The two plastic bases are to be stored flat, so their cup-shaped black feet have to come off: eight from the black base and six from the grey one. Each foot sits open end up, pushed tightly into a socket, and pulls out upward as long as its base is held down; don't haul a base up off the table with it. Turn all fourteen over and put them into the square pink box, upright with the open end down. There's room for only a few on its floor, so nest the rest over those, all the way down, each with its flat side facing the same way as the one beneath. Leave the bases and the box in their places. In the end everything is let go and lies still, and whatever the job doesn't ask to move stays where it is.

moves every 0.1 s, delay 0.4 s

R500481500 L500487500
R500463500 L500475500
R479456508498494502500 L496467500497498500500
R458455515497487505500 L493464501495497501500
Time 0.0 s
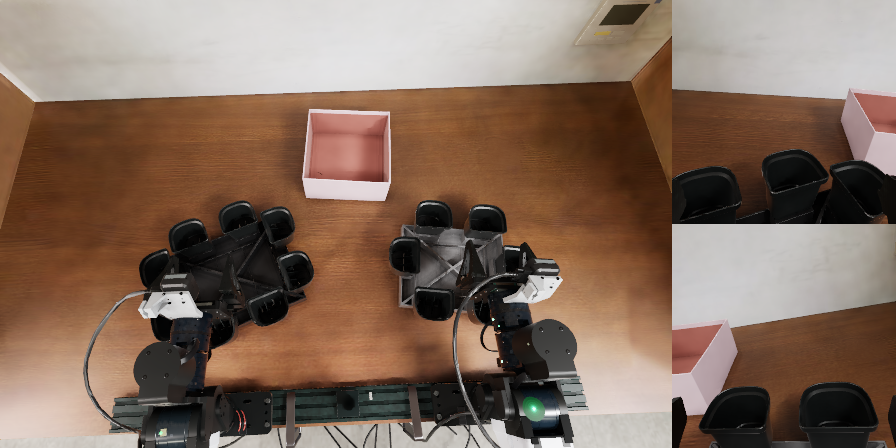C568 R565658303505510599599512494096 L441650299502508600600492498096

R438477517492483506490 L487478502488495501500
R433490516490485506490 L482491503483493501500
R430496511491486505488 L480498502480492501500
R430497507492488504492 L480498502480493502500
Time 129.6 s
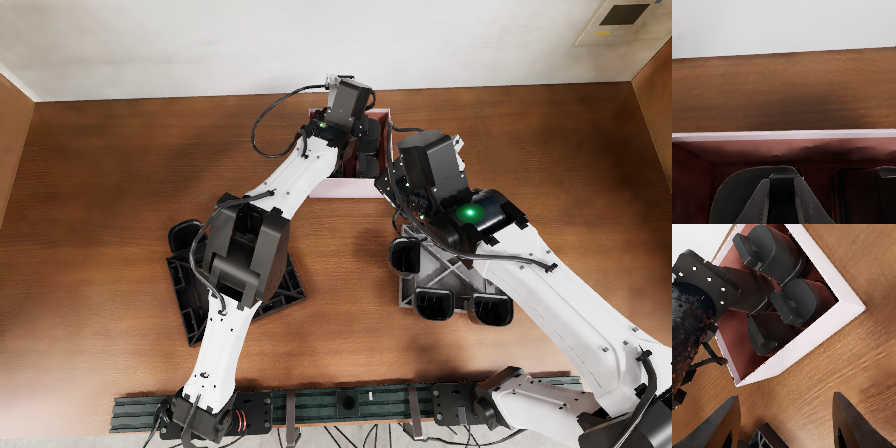C568 R518651328482577562568555451043 L500675388504565576600500495011

L502504499
L501504498
L501504498
L500500500500500500490
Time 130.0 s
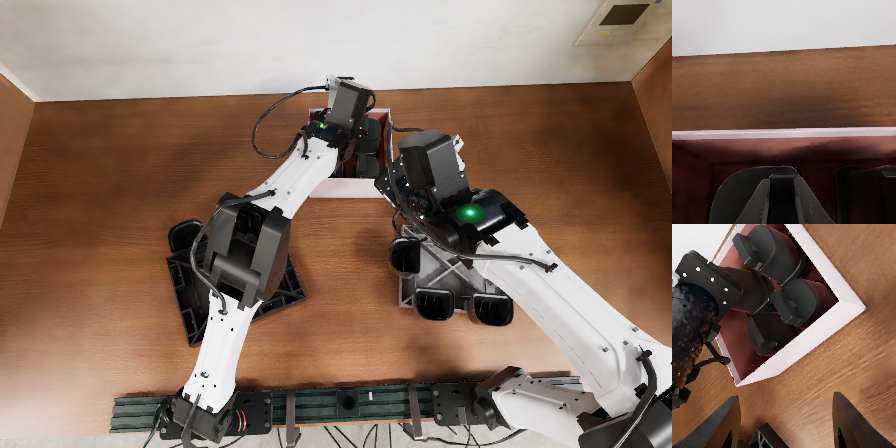C568 R518651328482577562568555451043 L500676388504565576600500495011

hold
hold
hold
R491502498500498499500 L500500500500500500530
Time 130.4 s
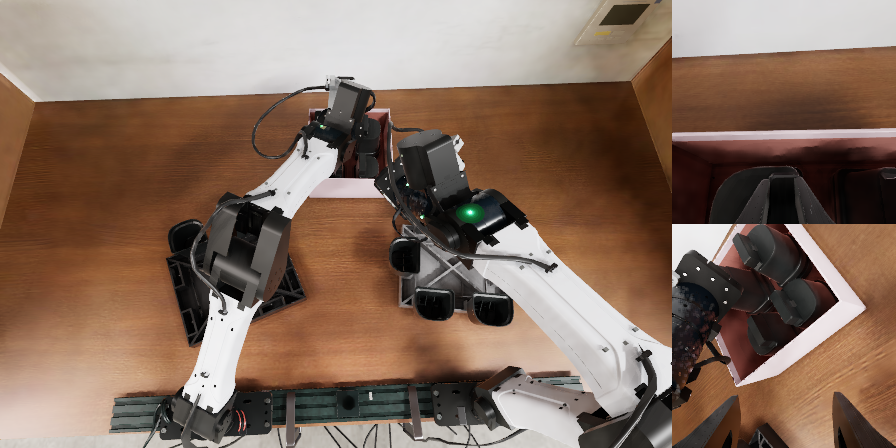C568 R518651328482577562568555451043 L501676388504565576600500495011

R482505496500496499500 L500500500500500500530
R470516489499494498500 L500457503505500498520
R463524483498492498500 L500412506510500495500
R460529479498492497500 L492398498507498494500
R461534475497492496500 L486388492506497492500
R462538472496492495500 L470418470495495492514
R464538472497493495500 L456450455487492492514
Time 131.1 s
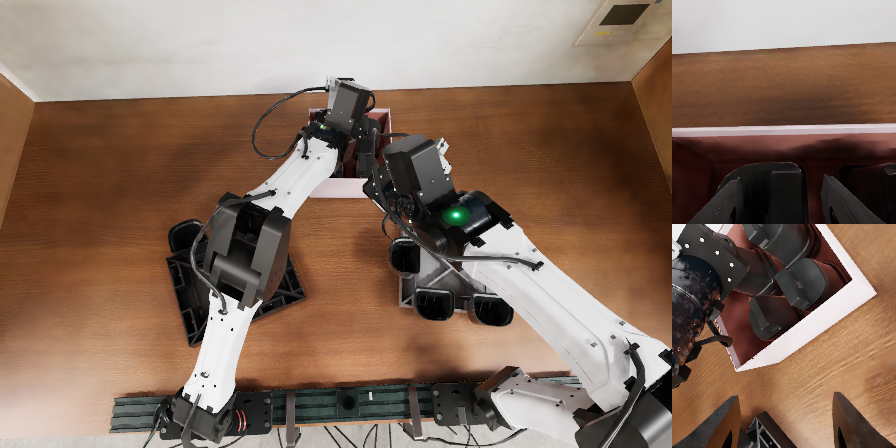C568 R511653326479577560571554455043 L500676387503567574600501495039

R461531475498493496500 L448468447483489491518
R459525477500493497500 L448478444482488491512
R457524479500492497500 L451481445483488491517
R455520481501491497500 L451482446484488491512
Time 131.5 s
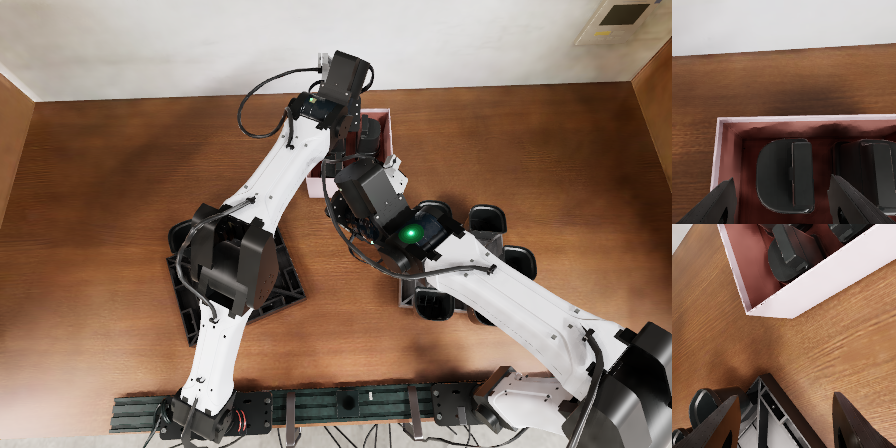C568 R495659319472578556578553466043 L495660380502574567600501497049

R453518484502491497500 L450486447485487491517
R452516485502491498500 L449490448485486491512
R454517484503491497500 L450495448485486492515
R455518484503491497500 L452499448485486492510
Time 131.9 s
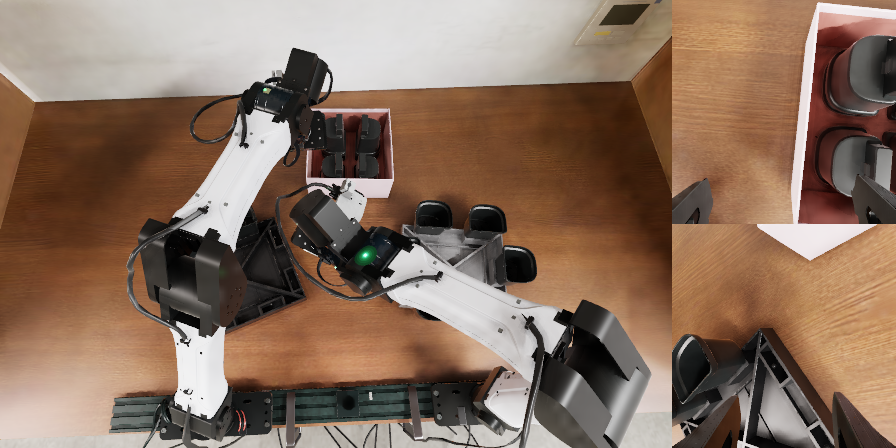C568 R480668310468580550584549476043 L476660360497590544600499509072

R462518484503491497500 L459503449485487492505
R469517485502493497500 L465506450485488491500
R483519491502496497500 L479512465490492493500
R493520496502498498500 L491517478494495495500
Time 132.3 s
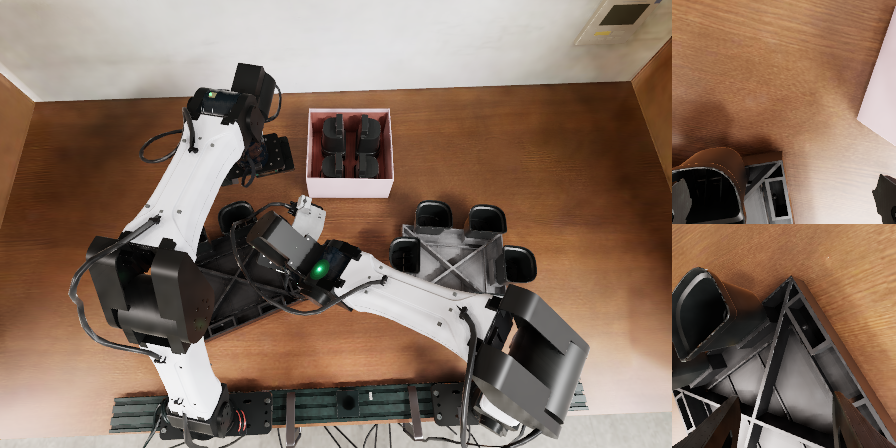C568 R464675303464581546588546486043 L458664342497598521597498524092

R499515500 L499507489499498497500
R503511500 L500496498502499498500
R505510499 L499489501504499498500
R505510499 L499488502504499499500
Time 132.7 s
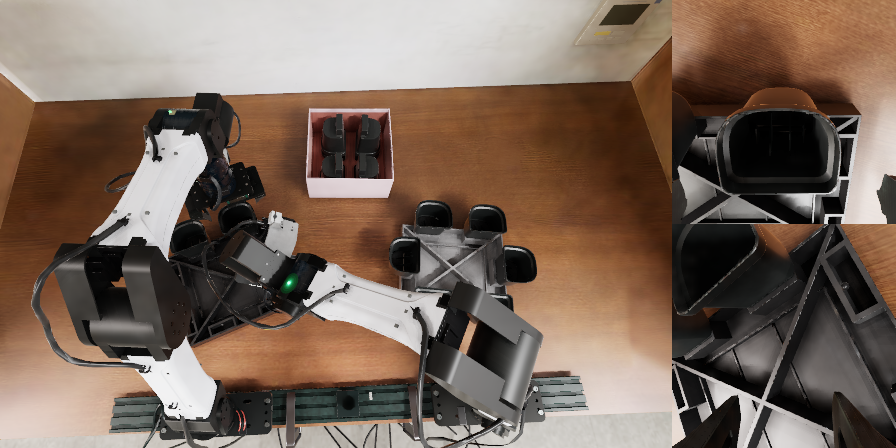C568 R455681298462582543590544494043 L446673327500600500593500537095

R505510499 L499488502504499499500
R505510499 L498488502504499499500
R506510498500501497500 L498488502504499499500
R506509497 L498489502503499500500
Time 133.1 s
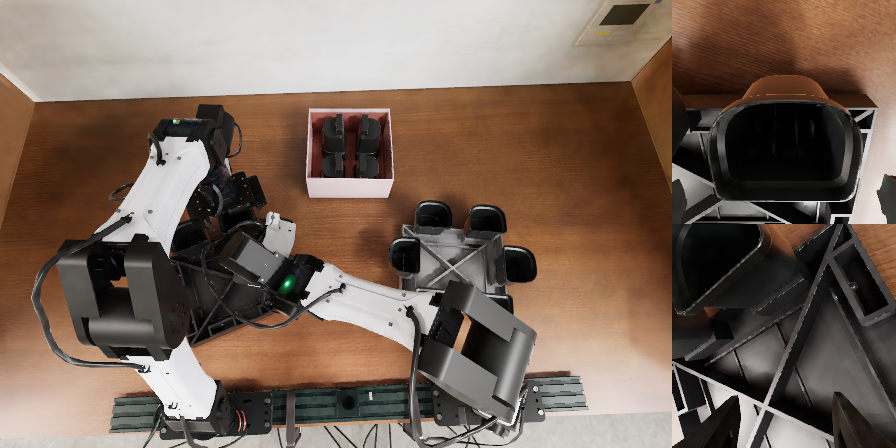C568 R454682299462582543589545495043 L446676325502600497593499537095

R504507497 L500493501
R502504498 L500497501
R501502499
R500500499 L500498501
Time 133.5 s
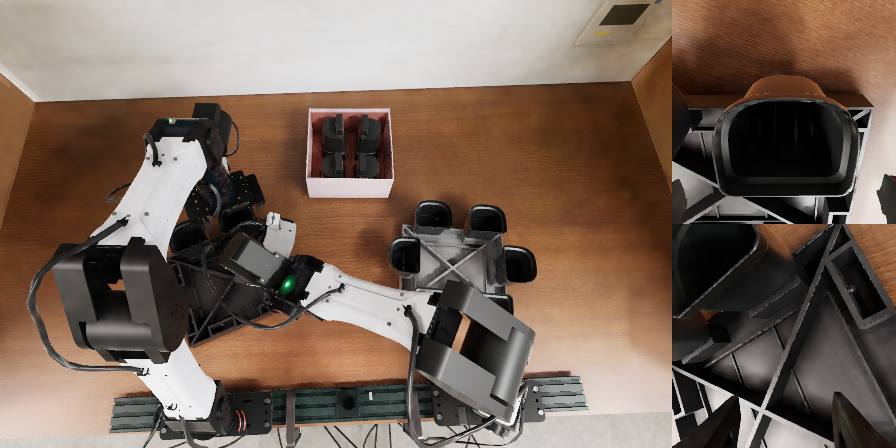C568 R455683299463581544590544495043 L446675325503600499593498538095

hold
L500498502
L500498502
L501498502
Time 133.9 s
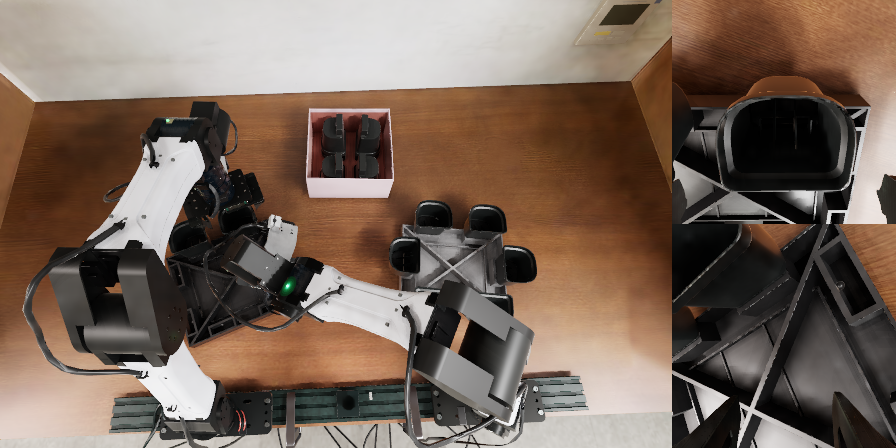C568 R455685298464582544590543495043 L446674325503600500593497538095

L501499502
L501499502
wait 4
R499507499 L500507498
R498514498 L500513497501501500500
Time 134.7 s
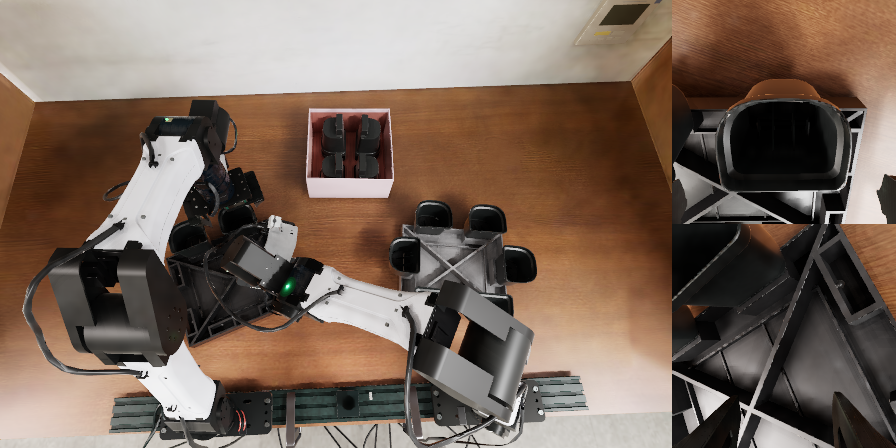C568 R455685298464582544590542495043 L446673326503600501592497538095

R498524498 L501525495499501500500
R501532498 L501535490496501500500
R503531499 L500533489495501500500
R503527499 L500531489494500500500
R502520499 L500522490495501500500
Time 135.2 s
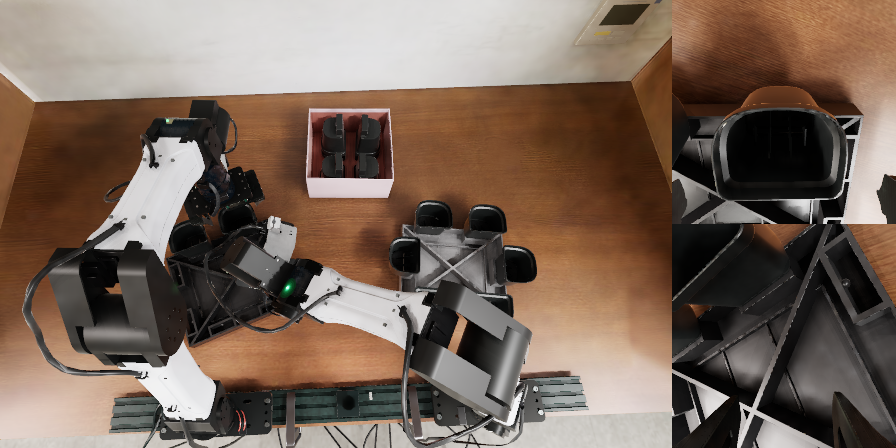C568 R454686298463581545590544495043 L446675327503600503592496538095

R501516500 L500515491496501500500
R504515498499500498500 L500514491495501500500
R507515496498500497500 L500513492496501500500
R511518494497499495500 L500513492496501500500
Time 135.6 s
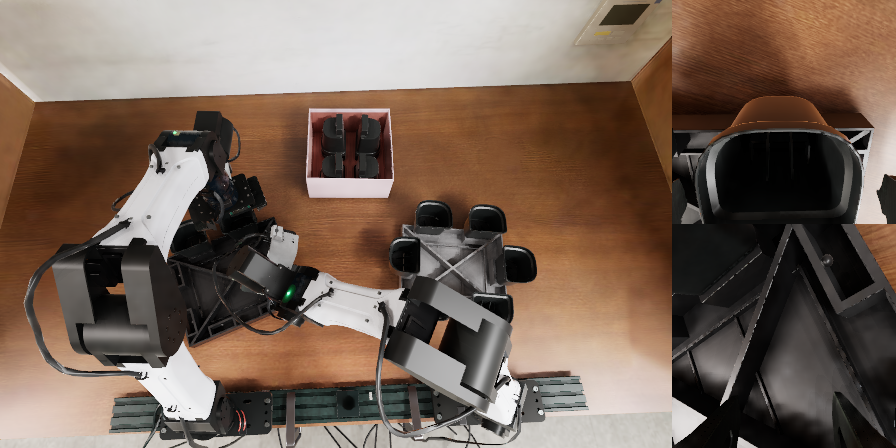C568 R455695298463582544590543495043 L446680327503600504592495538095

R515525491495499493500 L500513492496501500500
R529549482491499487500 L500513492496501500494
R543572473487498480500 L500513492496501500494
R542570474487498481500 L500511493496500500488
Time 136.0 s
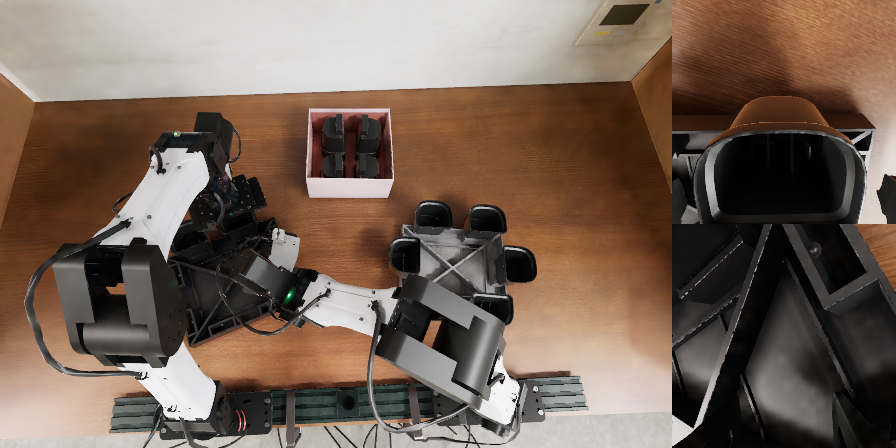C568 R455698298464582544590542495043 L446680327503600504592495538095

R540567476487498482500 L500509495497500500488
R539566476487498482500 L500507497498500500488
R539566476487498482500 L500506498498500500488
R539566476487498482500 L499504498498500501488
R539566476487498482500 L499504498498500501494
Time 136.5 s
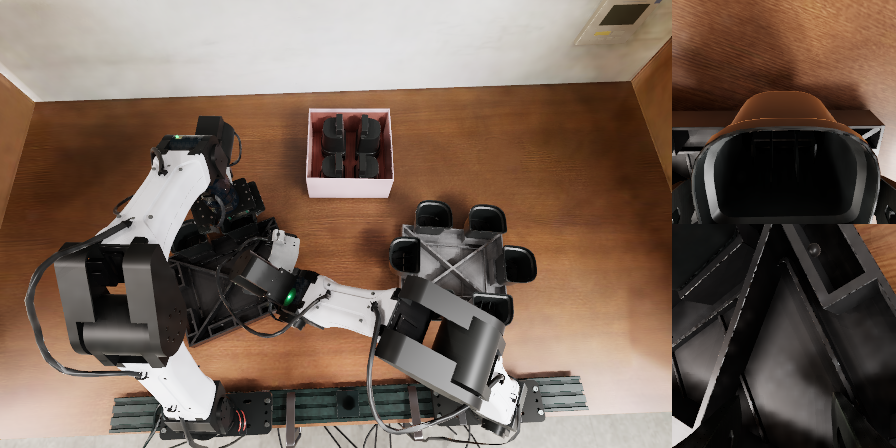C568 R455698298464582545590542495042 L446682325503600502592496538083

R539566476487498482500 L498504498498500501494
R539566476487498482500 L498504498498500501494
R539566476487498482500 L498504498498500501504
R539566476487498482500 L498504498
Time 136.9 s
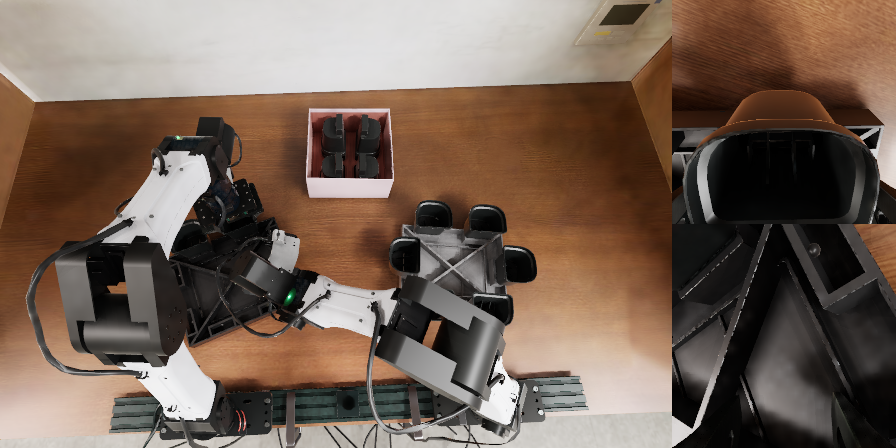C568 R455698298464582545590542495042 L446682325504600502592495538076

R539566476487498482500 L499490506503500501500
R539566476487498482500 L499477513507500501500
R539566476487498482500 L499468513508500500500
R539566476487498482500 L498459514509500500500
R539566476487498482500 L499448513509500500500
R539566476486498482500 L499440513510500500500
R539566476486498482500 L499443510506496495500
R539566476486498482500 L499451503499492490500
